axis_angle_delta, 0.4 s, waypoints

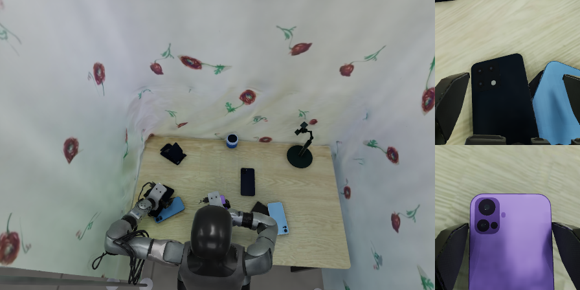R 250 5 49, 63 8 -77, 31 -94 16, 71. L 265 249 67, 64 -34 -69, -54 -84 -8, 81. Camera -86 -6 1206, 48 3 -87, 9 -100 1

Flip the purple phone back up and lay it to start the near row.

right position: 0.8 0.1 -1.7; rotation: 0.40 0.28 -0.87 17.1; gripper: 2.9
left position: 0.0 1.9 -0.7; rotation: -0.40 0.64 0.65 11.4; gripper: 8.2
